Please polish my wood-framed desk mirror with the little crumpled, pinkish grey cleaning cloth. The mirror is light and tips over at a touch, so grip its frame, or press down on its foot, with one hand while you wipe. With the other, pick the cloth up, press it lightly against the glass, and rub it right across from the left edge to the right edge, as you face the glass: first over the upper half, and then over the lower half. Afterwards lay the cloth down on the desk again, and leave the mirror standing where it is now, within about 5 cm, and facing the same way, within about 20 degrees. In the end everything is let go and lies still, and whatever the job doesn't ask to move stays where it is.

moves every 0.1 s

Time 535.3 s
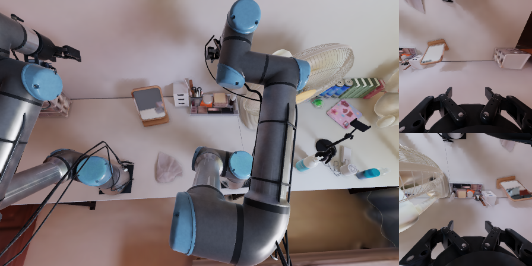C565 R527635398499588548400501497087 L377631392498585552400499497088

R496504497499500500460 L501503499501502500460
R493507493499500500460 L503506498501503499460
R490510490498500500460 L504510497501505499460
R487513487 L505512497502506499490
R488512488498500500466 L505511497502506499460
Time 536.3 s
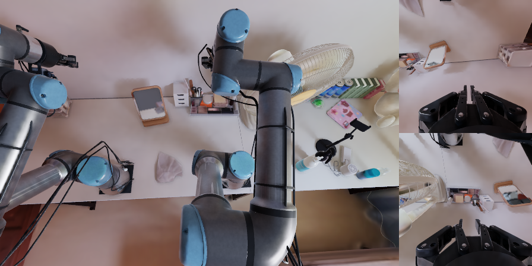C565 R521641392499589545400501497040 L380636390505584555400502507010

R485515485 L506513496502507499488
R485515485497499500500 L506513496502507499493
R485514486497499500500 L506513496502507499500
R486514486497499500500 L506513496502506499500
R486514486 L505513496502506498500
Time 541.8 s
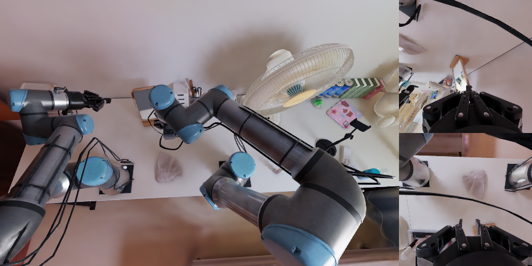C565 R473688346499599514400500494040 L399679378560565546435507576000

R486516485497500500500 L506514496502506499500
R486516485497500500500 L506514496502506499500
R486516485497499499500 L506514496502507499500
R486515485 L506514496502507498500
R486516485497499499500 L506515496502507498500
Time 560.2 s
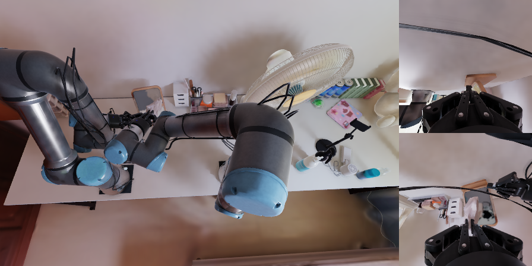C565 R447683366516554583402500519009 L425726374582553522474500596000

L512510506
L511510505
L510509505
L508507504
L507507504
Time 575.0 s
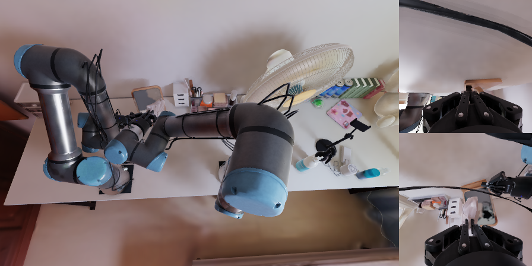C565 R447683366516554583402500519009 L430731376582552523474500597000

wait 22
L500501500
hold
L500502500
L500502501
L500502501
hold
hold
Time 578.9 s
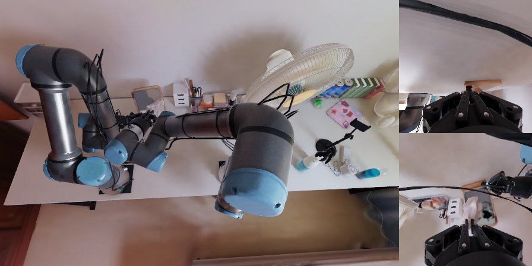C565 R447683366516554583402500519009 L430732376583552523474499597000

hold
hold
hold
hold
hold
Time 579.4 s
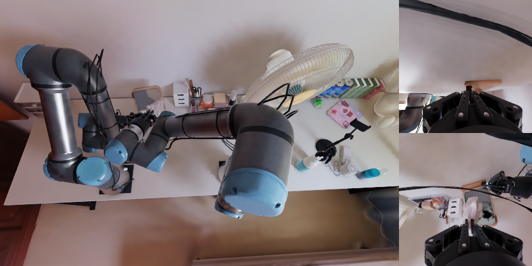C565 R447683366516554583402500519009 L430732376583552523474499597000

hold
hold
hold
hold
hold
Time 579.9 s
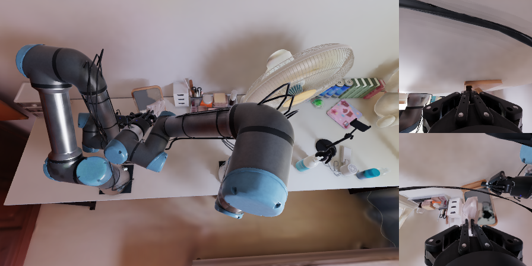C565 R447683366516554583402500519009 L430732376583552523474499597000

hold
hold
hold
hold
hold
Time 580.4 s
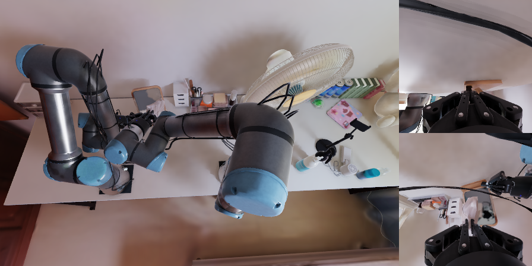C565 R447683366516554583402500519009 L430732376583552523474499597000

hold
hold
hold
hold
hold
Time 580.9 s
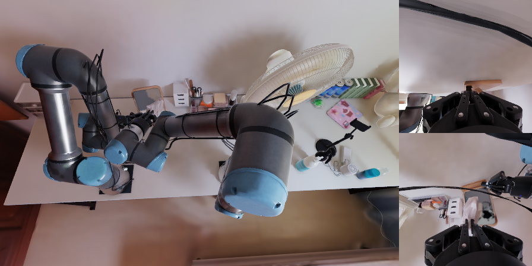C565 R447683366516554583402500519009 L430732377583552523474499597000

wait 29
L500501500
L500502500
L500502500
L500503500
L500503500
L500503500
L500503500
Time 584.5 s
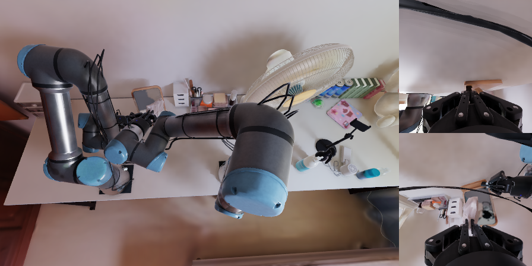C565 R447683366516554583402500519009 L430732376583551523474499597000

L500503500
L500503500
L500502500
L500502500
L500502500
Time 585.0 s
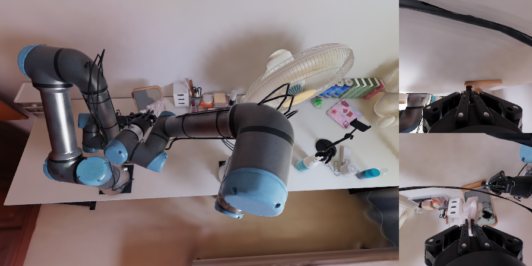C565 R447683366516554583402500519009 L430732376583551523474499597000

L499503500
L499503500
L499503500
L499502500
L500502500
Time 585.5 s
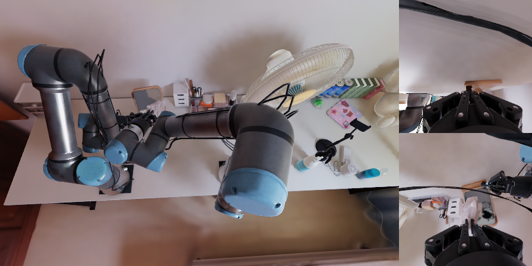C565 R447683366516554583402500519009 L430732376583551523474499597000

L500502500
L500503500
L499503500
L499503500
L499502500
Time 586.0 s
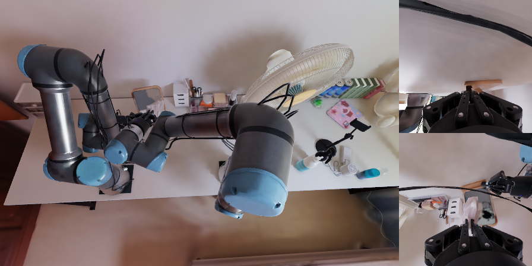C565 R447683366516554583402500519009 L430732376583551523474499597000

L499502500
L499502500
L499503500
L499503500
L499503500
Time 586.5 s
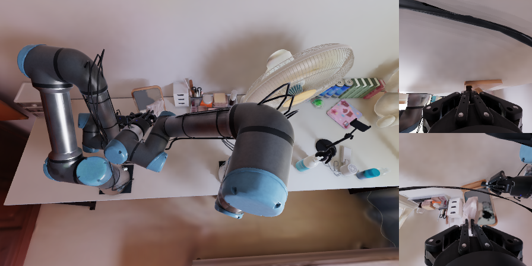C565 R447683366516554583402500519009 L430732376583551523474499597000

L499502500
L499502500
L499502500
L499503500
L499503500
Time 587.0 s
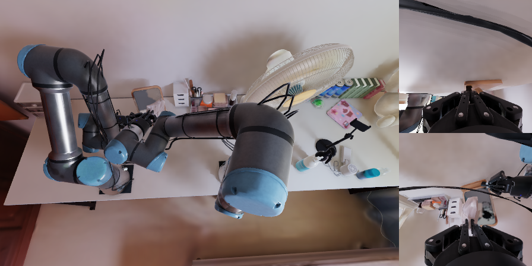C565 R447683366516554583402500519009 L430732376583551523474499597000

L500503500
L500502500
L499502500
L499502500
L499503500
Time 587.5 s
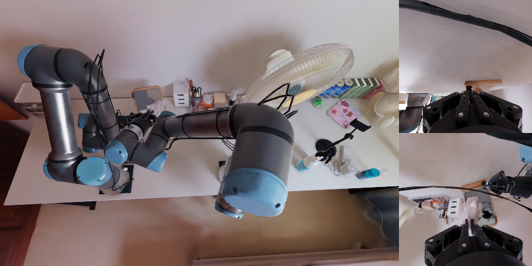C565 R447683366516554583402500519009 L430732376583551523474499597000

L499503500
L499503500
L499502500
L499502500
L499502500
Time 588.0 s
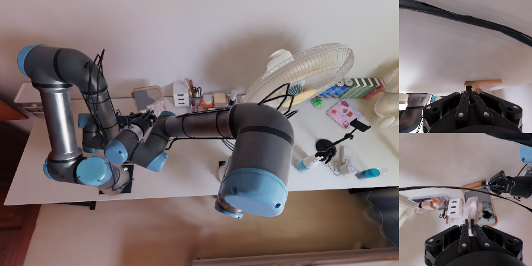C565 R447683366516554583402500519009 L430732376583551523474499597000

L500503500
L500503500
R499501500499499500490 L499503500
R496504503498498501490 L499502500
R492509506497496501490 L499502500
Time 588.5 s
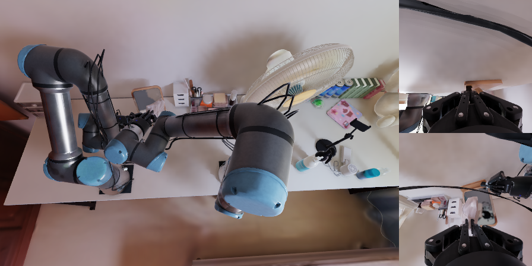C565 R447683367515555582402500518009 L430732376583551523474499597000

R487515510496494501490 L499503500
R481520515496491501490 L499503500
R476523519495488502490 L499503500
R471524523496485502490 L499503500
R468524527497482503490 L499502500
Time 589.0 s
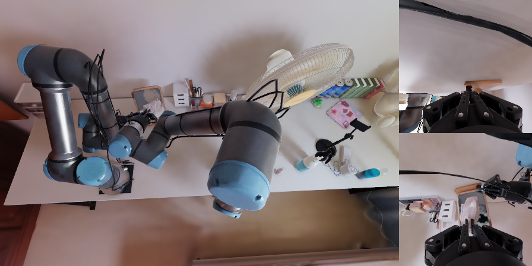C565 R441689371506559581400499508009 L430732376583551523474499597000

R466522529499480503490 L499502500
R466519531501478503490 L499502500
R467515531504477502490 L499503500
R470510531506477502490 L500503500
R473506529509477501490 L500503500
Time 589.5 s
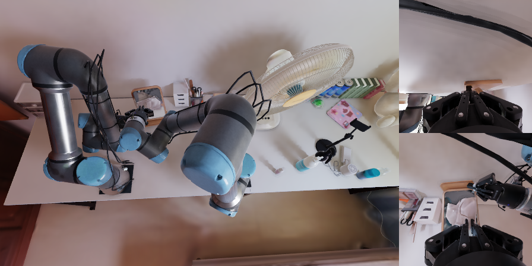C565 R431694380486557581401496486009 L430732376583551523474499597000

R477501527510478501490 L500502500
R481498524511480500490 L499502500
R485496520511483500490 L499502500
R489496516510486500490 L499503500
R493496511508490500490 L499503500
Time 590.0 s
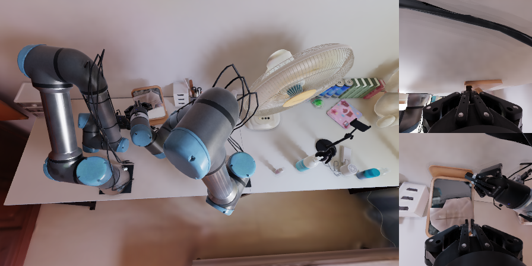C565 R425694387469549582406498466009 L430732376583551523474499597000

R496498507506494500490 L499503500
R498499504504496499490 L499503500
R499500502 L499502500
L499502500
L499502500
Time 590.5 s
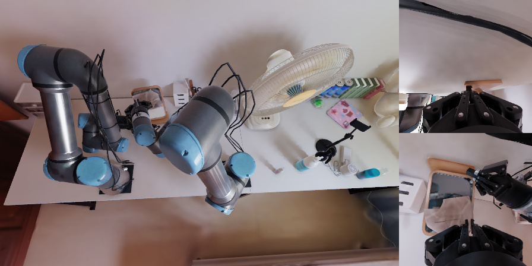C565 R424693389466545582408500462009 L430732376583551523474499597000

L499503500
L499503500
L499503500
L499502500
L499502500
L499502500
R500501501499501501490 L499503500
L499503500
R500501502 L499503500
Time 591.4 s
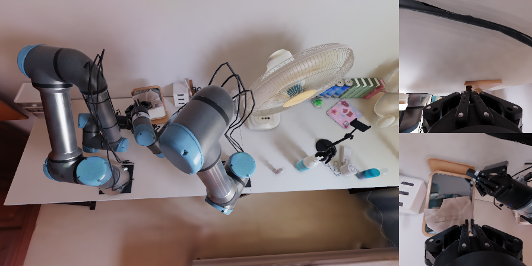C565 R424694389466546582408500462009 L430732376583551523474499597000

R499501503 L499502500
R499500503 L499502500
R499500503 L499502500
R499501504 L499503500
R499500503 L499503500
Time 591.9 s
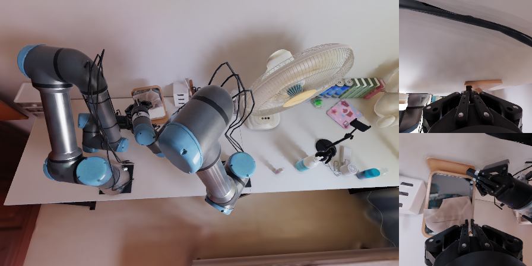C565 R424694389466546582407500462009 L430732376583551523474499597000

R499501503 L499503500
R498501503 L499503500
R499500503 L499502500
R499500503 L499502500
R499500503 L499502500
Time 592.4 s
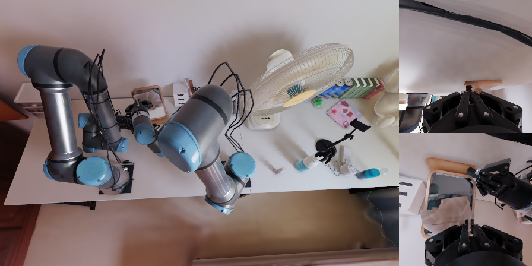C565 R424694390466546582407499462009 L430732376583551523474499597000

R499500503 L499503500
R498501503 L499503500
R498501503 L499503500
R499501503 L499502500
R499501503 L499502500
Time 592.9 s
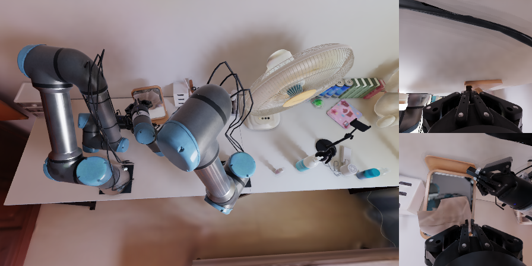C565 R424695391466546582407499462009 L430732376583551523474499597000

R500500500 L499503500
L499503500
L500503500
R501499498 L500503500
R501499497 L499503500
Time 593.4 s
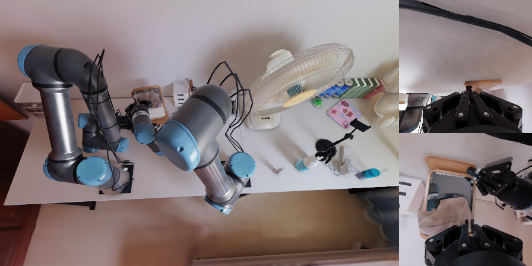C565 R424695391466546582407499462009 L430732376583551523474499597000

R501499496 L499503500
R501498496 L499503500
R500498496 L499503500
R500497497 L499503500
R500498498 L499503500
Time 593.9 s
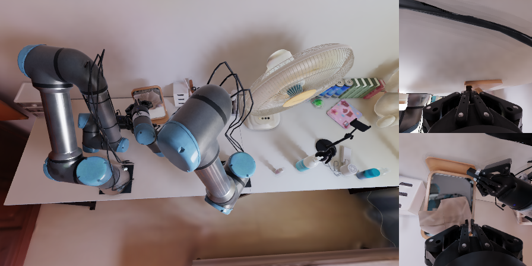C565 R424695390466546582407500462009 L430732376583551523474499597000

R500498498 L499503500
R500498499 L499503500
R499498499 L499502500
L499502500
L499503500
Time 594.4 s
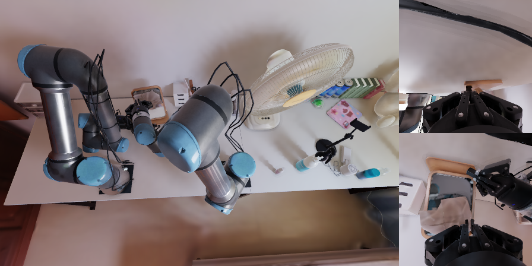C565 R424694390466546582407500462009 L430732376583551523474499597000

L499503500
L499503500
L500502500
L500502500
L499502500
L499502500
L499503500
L499503500
L499503500
L499502500
L499502500
L499502500
L499503500
R501501501500498500490 L500503500
R504501501500499500490 L500503500
R508501502 L500502500
R513501503500501500490 L499502500
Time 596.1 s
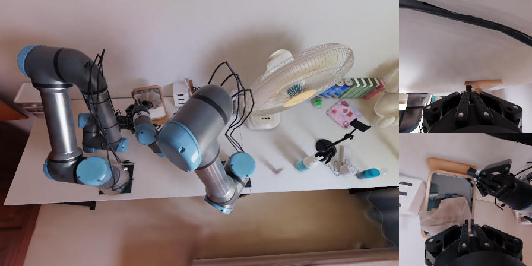C565 R425695390465546582408500461009 L430732376583551523474499597000

R518500504500503500490 L499502500
R519499504500504500490 L499503500
R521499505500504500490 L499503500
R522499506500505500490 L499503500
R523499506501505500490 L499503500
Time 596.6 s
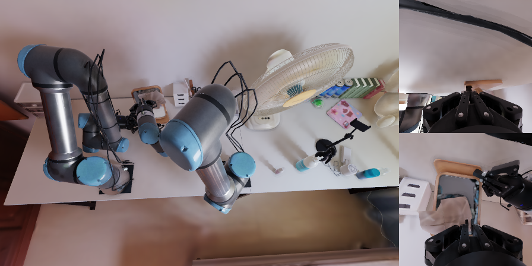C565 R430695391468546583407500464009 L430732376583551523474499597000

R518499505501504500490 L499502500
R519499505501504500490 L499502500
R520499505500504500490 L499502500
R522499505500504500490 L499503500
R518499504500504500490 L499503500
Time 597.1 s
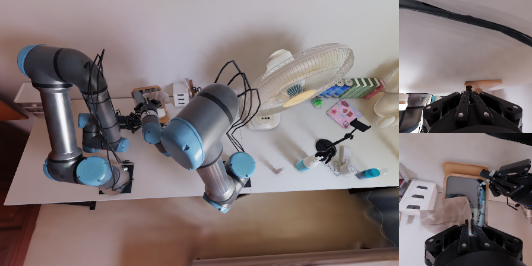C565 R436695393472546584405500468009 L430732376583551523474499597000

R519499504500504500490 L499503500
R520499504500504500490 L499502500
R522499505500504500490 L499502500
R518498504500504500490 L499503500
R519498504500504500490 L499503500
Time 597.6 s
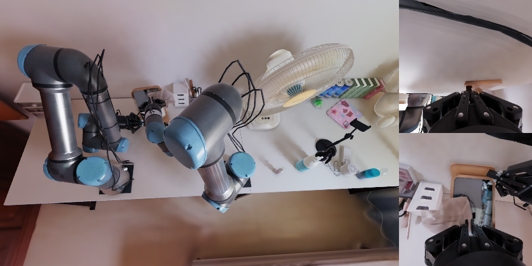C565 R442695394475546585404500472009 L430732376583551523474499597000

R519499504500504500490 L499503500
R521499505500504500490 L499503500
R518499504500503500490 L499502500
R519499504501504500490 L499502500
R520499504501504500490 L499503500
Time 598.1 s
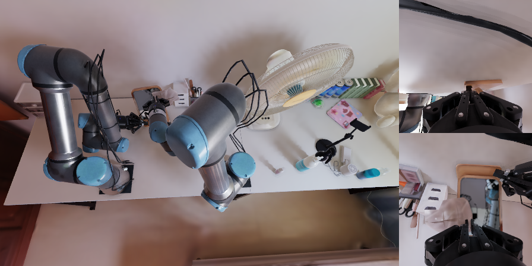C565 R448695395478546586403500476009 L430732376583551523474499597000

R516499503501503500490 L499503500
R515499503500503500490 L499503500
R513499503 L499503500
R509499502 L499502500
R506499502 L499502500
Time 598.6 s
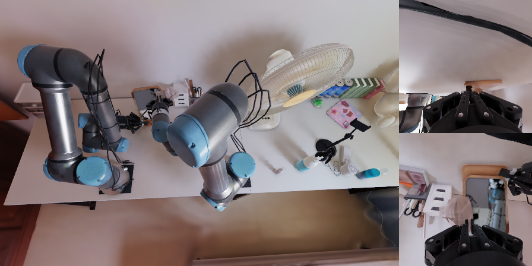C565 R452695396481546587402500478009 L430732376583551523474499597000

R505494494 L499502500
R505489487 L499503500
R504479473 L499503500
R502471461 L499503500
R501475466 L499502500
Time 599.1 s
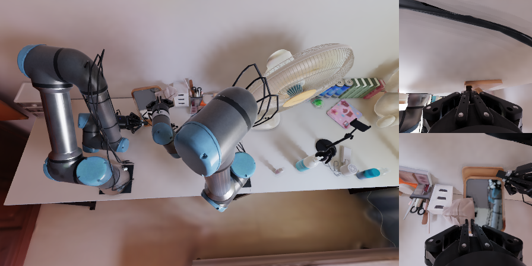C565 R453691391481546587402500478009 L430732376583551523474499597000

R500481475 L499502500
R500489485 L499502500
R500494493 L499503500
R500500500 L499503500
R500500500 L499503500
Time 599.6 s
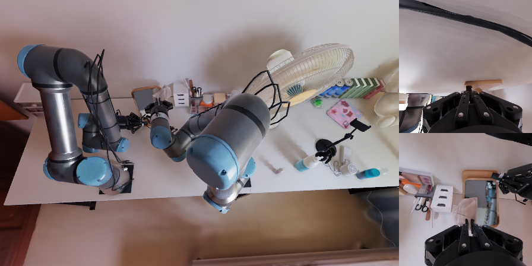C565 R453687387481546587402500478009 L430732376583551523474499597000

L499503500
L499502500
L499502500
L499502500
L499503500
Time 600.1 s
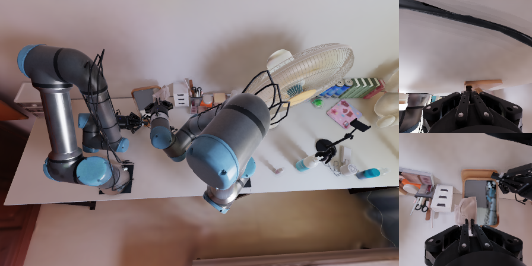C565 R453687387481546587402500478009 L430732376583551523474499597000

L499503500
L499503500
L499502500
L499502500
L499502500
R493505500500498500490 L499503500
R476518500500493500490 L499503500
R453536497499486500490 L499503500
R432554493500480500490 L499502500
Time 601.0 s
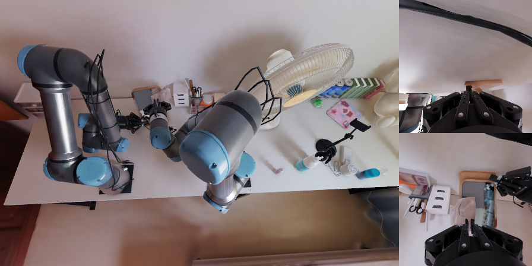C565 R448692387477546586404500474009 L430732376583551523474499597000

R421568487500475501490 L499502500
R423572482501475501490 L499502500
R437562482501478501490 L499503500
R457544485501485500490 L499503500
R474527490500491500490 L500503500
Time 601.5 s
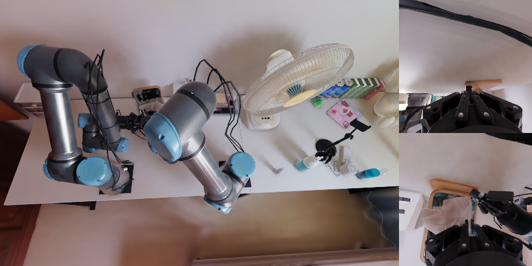C565 R428710383458546578412500453009 L430732376583551523474499597000

R486514494500495500490 L499503500
R493506497 L499502500
R496502498 L499502500
R498501499 L499502500
L499503500
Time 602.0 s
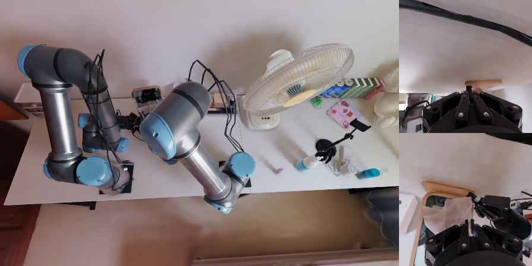C565 R426713382456546577413500450009 L430732376583551523474499597000

L499503500
L499503500
L500503500
L500502500
L499502500
L499502500
R500500501 L499503500
R500500502 L499503500
R500500503 L499503500
R499500503 L499502500
R499501504 L499502500
R499502504 L499502500
R500502503 L499503500
R500502504 L500503500
